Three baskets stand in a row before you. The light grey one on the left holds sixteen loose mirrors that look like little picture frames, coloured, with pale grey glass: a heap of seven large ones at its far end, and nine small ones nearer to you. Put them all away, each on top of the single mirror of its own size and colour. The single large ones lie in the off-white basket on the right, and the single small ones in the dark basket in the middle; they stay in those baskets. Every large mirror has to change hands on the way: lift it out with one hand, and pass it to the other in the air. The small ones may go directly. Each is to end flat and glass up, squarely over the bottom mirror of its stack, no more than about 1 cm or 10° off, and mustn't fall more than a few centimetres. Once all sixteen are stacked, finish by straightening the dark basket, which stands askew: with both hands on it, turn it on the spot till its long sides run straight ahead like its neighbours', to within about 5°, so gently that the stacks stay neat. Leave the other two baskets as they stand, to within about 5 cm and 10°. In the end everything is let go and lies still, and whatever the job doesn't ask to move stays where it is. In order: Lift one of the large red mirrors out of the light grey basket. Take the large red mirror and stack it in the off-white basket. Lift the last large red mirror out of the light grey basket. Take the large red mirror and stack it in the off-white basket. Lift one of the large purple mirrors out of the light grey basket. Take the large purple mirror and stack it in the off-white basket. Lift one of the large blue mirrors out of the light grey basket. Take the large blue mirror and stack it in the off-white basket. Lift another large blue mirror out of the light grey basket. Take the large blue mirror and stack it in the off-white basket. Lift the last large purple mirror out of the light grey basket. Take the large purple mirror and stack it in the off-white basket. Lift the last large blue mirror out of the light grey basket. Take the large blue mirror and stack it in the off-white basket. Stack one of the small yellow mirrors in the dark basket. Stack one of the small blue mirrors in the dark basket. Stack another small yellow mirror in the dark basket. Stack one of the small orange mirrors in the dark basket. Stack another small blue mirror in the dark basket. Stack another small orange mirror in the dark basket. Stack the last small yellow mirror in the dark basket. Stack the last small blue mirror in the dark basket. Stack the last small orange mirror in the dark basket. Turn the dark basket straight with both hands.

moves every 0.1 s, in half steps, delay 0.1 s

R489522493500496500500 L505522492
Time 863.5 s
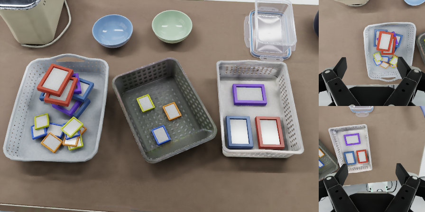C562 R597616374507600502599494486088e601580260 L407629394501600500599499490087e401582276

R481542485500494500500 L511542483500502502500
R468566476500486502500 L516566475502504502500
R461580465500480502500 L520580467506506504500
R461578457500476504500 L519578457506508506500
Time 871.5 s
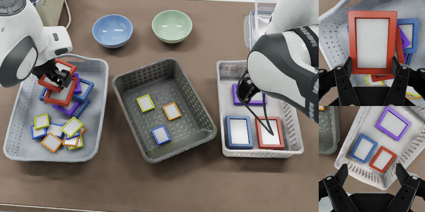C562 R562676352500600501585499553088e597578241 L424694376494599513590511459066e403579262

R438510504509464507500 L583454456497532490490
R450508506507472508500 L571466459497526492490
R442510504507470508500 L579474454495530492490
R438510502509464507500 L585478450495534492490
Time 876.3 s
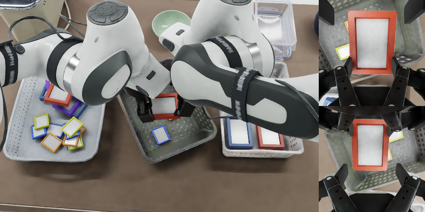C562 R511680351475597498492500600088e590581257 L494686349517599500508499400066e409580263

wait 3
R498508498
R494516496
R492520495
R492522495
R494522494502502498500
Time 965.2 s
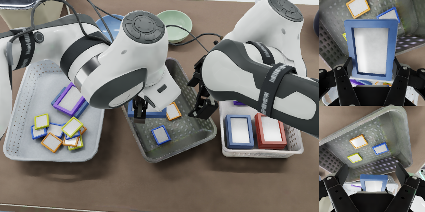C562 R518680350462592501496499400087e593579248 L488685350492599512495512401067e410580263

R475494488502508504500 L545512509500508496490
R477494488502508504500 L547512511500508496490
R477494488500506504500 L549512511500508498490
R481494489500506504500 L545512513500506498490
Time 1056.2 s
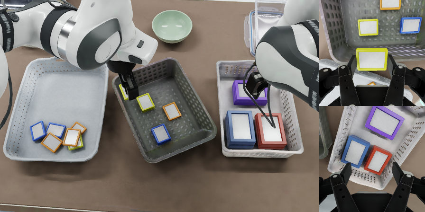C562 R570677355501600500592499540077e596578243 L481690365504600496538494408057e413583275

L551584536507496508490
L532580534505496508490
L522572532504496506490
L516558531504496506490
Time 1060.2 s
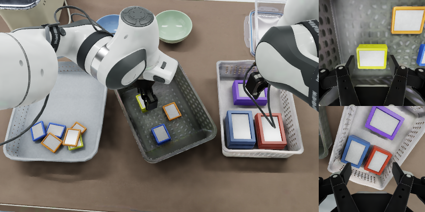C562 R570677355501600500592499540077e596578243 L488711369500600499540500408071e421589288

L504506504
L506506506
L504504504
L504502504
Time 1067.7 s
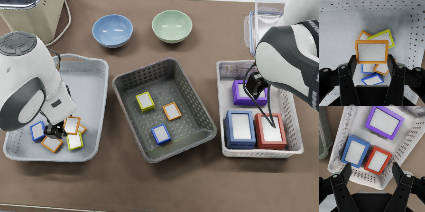C562 R570677355501600500592499540077e596578243 L438696344498600501493501400057e396580244

L603456505496478498490
L611476508494478496490
L617492512492476495490
L595502505490482495490
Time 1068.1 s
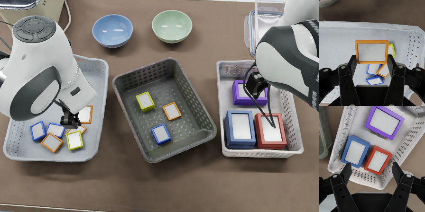C562 R570677355501600500592499540077e596578243 L449690347497600504501505400057e398580245

L597506509488482495490
L601506511490480495490
L613502514490478495490
L597500505490482495490
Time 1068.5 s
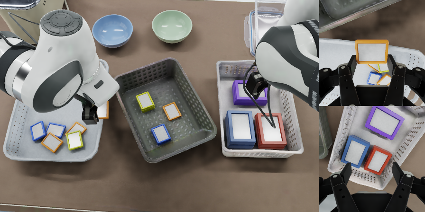C562 R570677355501600500592499540077e596578243 L460690350497600504509504400057e402579253

L601502507490482495490
L603502507490482495490
L613500510492480495490
L592500503492484497490
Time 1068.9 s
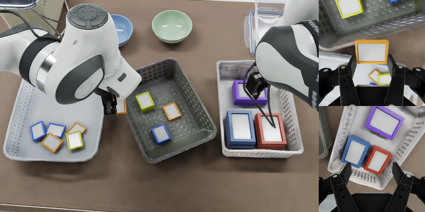C562 R570677355501600500592499540077e596578243 L471690354499600503516504401057e407580260

L597502505492482497490
L597502509492480499490
L607500512492480499490
L587500508492484501490
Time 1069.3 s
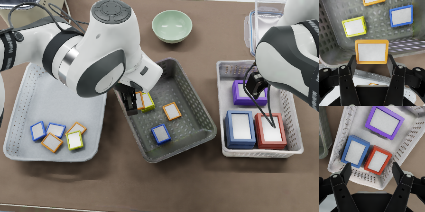C562 R570677355501600500592499540077e596578243 L483690356501600503523502403057e411581268

L587514510492484503490
L589524512492482503490
L597532513494480502490
L589548510494482502490
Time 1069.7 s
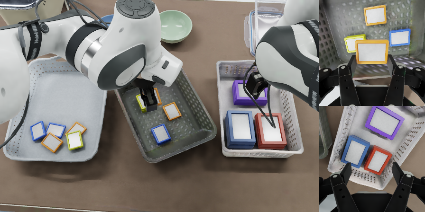C562 R570677355501600500592499540077e596578243 L494692359501600502530501405057e416584275

L575556507494484502490
L560558504496484502490
L550552504498486500490
L542540501498488500490
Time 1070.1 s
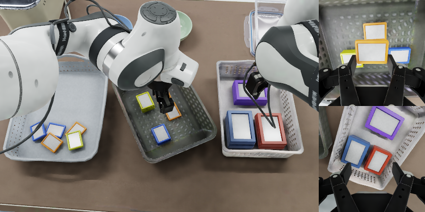C562 R570677355501600500592499540077e596578243 L501701361500600500537500407057e421587283

L534532498498492500490
L530524496500494500490
L526520494
L524520492
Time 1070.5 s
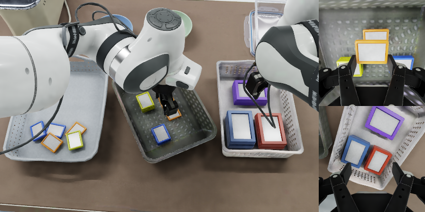C562 R570677355501600500592499540077e596578243 L503705362500600500538500408057e423589286

L524522492
L521524490
L519522491
L519516491
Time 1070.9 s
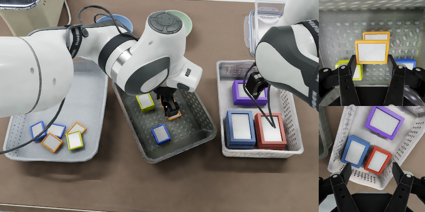C562 R570677355501600500592499540077e596578243 L503708362500600500538500408057e424590287

L517510491
L517506491
L517504491
L517504491
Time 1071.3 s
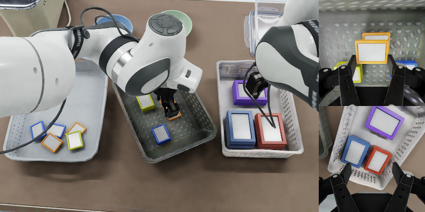C562 R570677355501600500592499540077e596578243 L503708362500600500539500408057e424591288

L515504491
L512502495
L506502500
L502500504
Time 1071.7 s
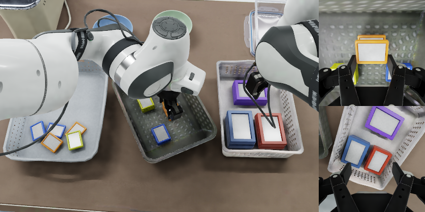C562 R570677355501600500592499540077e596578243 L505709360500600500540500408057e425591288

L500500504
hold
hold
hold
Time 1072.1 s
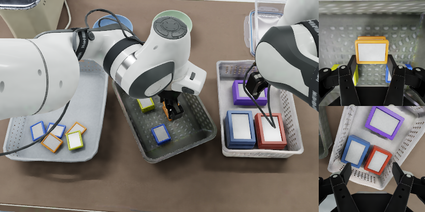C562 R570677355501600500592499540077e596578243 L506709361500600500540500408057e425591288

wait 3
L498506500
L498512498
L498518498
L500522498
L500524500
L500522500
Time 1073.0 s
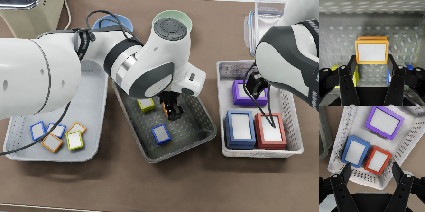C562 R570677355501600500592499540077e596578243 L505711361500600500540500408057e426592289

L500516498
L500508498
L500504498
hold
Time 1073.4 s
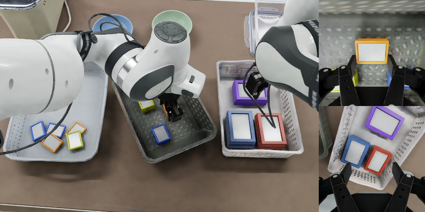C562 R570677355501600500592499540077e596578243 L506713361500600499540500408057e426592290

hold
L500502498
L500506498
L498506496
L498506496
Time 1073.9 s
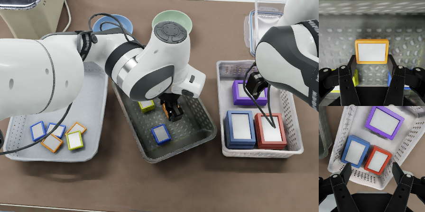C562 R570677355501600500592499540077e596578243 L506713361500600500540500408057e426592290

L498504496500500500514
L498502496500500500513
L498502496500500500513
L498502496500500500507
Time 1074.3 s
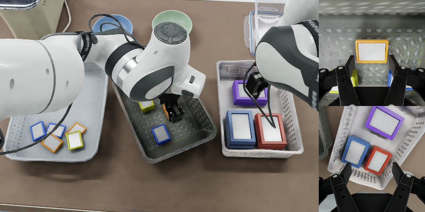C562 R570677355501600500592499540077e596578243 L506714361500600500540500408071e426592290

L498502496
L498502496
L498500498
hold
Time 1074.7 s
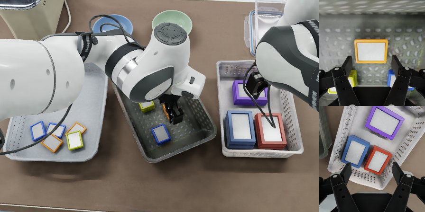C562 R570677355501600500592499540077e596578243 L506714361500600500540500408071e426592290

L498470500
L498444500
L482402497500500498500
L465368492498500496500
L439372482
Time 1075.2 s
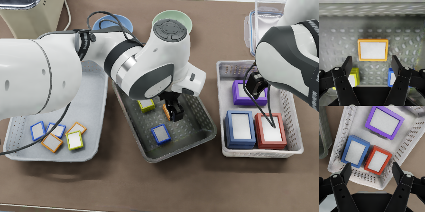C562 R570677355501600500592499540077e596578243 L505707362501600502540502409071e424590287

L418392476494502494500
L406420469492504495500
L423456465492504495500
L419476464492504495505
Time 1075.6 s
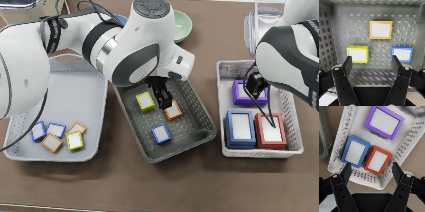C562 R570677355501600500592499540077e596578243 L495693363502600503541502409071e417585278

L417486462491506493505
L407490461491506493505
L425488467493506492500
L424486469495504490500
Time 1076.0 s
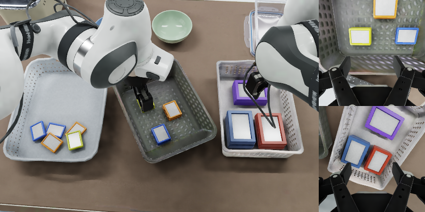C562 R570677355501600500592499540077e596578243 L483693360502600500541500409075e413582272

L422486470497504490500
L412488468497504488500
L430488473497504490500
L426486471497504490500
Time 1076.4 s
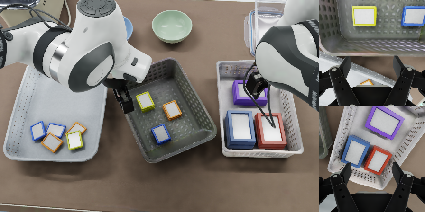C562 R570677355501600500592499540077e596578243 L471693358503600500541498409075e408580265

L424486469499506488500
L416488470499506488500
L432488473499504488500
L430486471499504488500
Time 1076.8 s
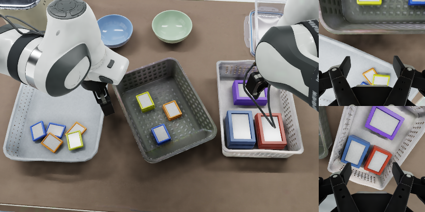C562 R570677355501600500592499540077e596578243 L459693356504600499541497409075e404579259

L428486471499504488500
L418486472499506488500
L434486475499504490500
L432486473499504488500
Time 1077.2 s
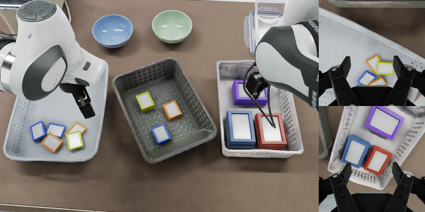C562 R570677355501600500592499540077e596578243 L447693354506600499540497409075e401579253

L430486471499504488500
L420486470499506488500
L436486473499506488500
L434486471499504488500
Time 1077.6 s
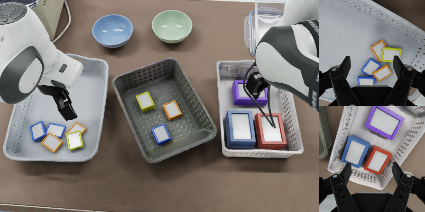C562 R570677355501600500592499540077e596578243 L436693353508600499540496408075e398579248

L430488469499504488500
L419490468497506488500
L436488471497506490500
L438504468499506490500
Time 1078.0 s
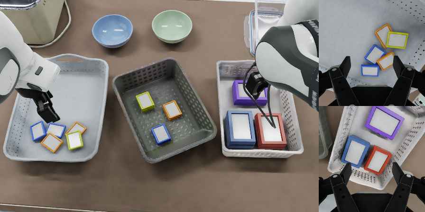C562 R570677355501600500592499540077e596578243 L424694351510599498540494409075e395580245

L440516468499506492500
L440528470499506492500
L448524478501506492500
L467526484502506494500
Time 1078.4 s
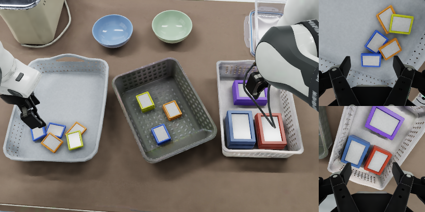C562 R570677355501600500592499540077e596578243 L416698348513599497540492409075e394580243

L483526489504506496500
L493528492504506496500
L496528496502504496500
L496524498502504496500
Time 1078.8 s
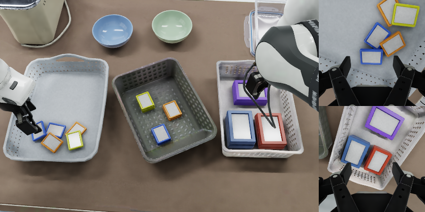C562 R570677355501600500592499540077e596578243 L414702346513599498539493408075e393580243

L496522500500504496500
L498522502500506494500
L498522504500506494500
L498522504500504494500
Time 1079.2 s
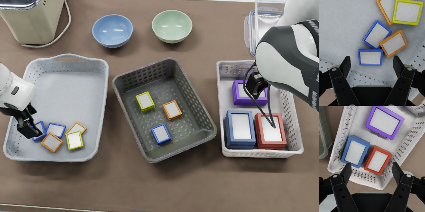C562 R570677355501600500592499540077e596578243 L413706346513599498539493408075e394580244

L502518504500504494500
L504510504500504494500
L504504506500504494500
L506502506502504494500
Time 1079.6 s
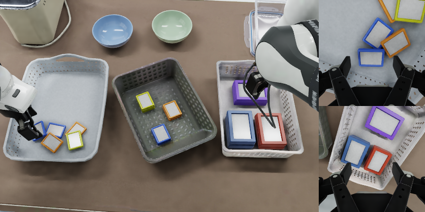C562 R570677355501600500592499540077e596578243 L413708346512599497539493408075e394580246

L506500506502504494500
L506500506502504494500
L504500504500502494500
hold
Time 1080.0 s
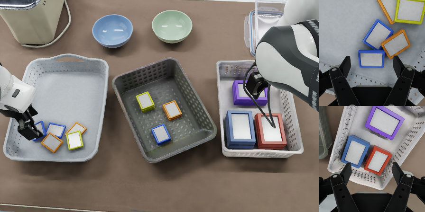C562 R570677355501600500592499540077e596578243 L414708346514599498538493408075e394580246

hold
L496500502
L498500504
L500498504
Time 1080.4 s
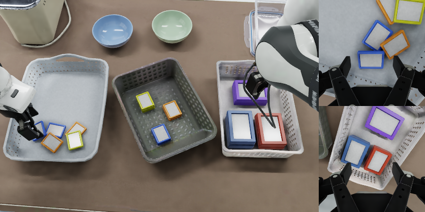C562 R570677355501600500592499540077e596578243 L413708346515599498538492408075e394580246

hold
hold
hold
hold
hold
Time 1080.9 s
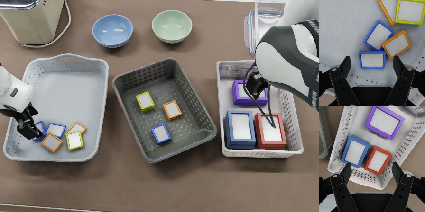C562 R570677355501600500592499540077e596578243 L413708347515599498538492408075e394580247

hold
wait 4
L500508498
L502516498
L502522500
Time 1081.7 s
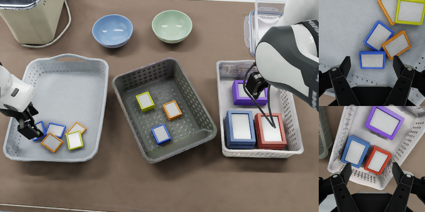C562 R570677355501600500592499540077e596578243 L413708346515599497538492408075e395580248

L502526500500502502500
L504526502
L504526502
L504524502
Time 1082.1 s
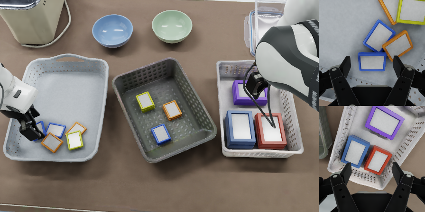C562 R570677355501600500592499540077e596578243 L414711347514599496538491408075e395579250

L504518502
L504512500
L506508500
L506504500
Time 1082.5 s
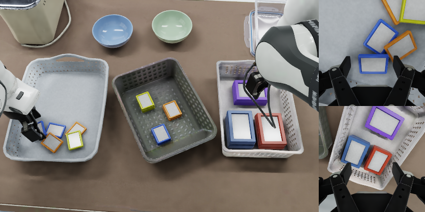C562 R570677355501600500592499540077e596578243 L413713347514599496538491408075e396579252

L506504500
L506504500
L506504498
L506504496
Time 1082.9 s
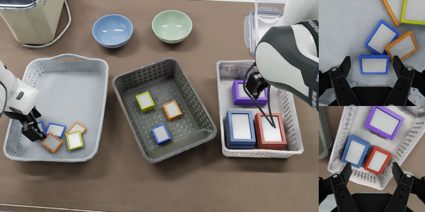C562 R570677355501600500592499540077e596578243 L414713347514599497537492408075e396579252

L504502496
hold
hold
hold
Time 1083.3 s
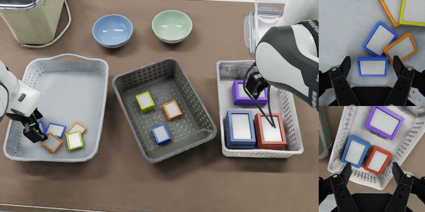C562 R570677355501600500592499540077e596578243 L414714347514599497537492407075e396579253

hold
hold
hold
hold
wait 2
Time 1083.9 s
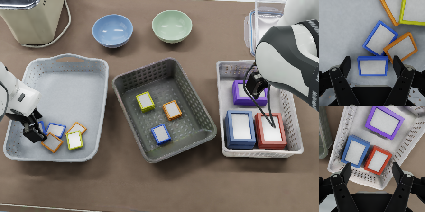C562 R570677355501600500592499540077e596578243 L414714347514599497537492407075e396579253

L500496500500500500466
L500496500500500500466
L500496500500500500467
L500496500500500500482
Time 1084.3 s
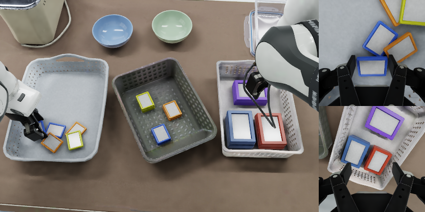C562 R570677355501600500592499540077e596578243 L414714347514599497537492407057e396579252

L500498498498500500484
L500498498498500500484
L496472498498500500484
L494444498
L498404498498500502490
L500370498500498506490
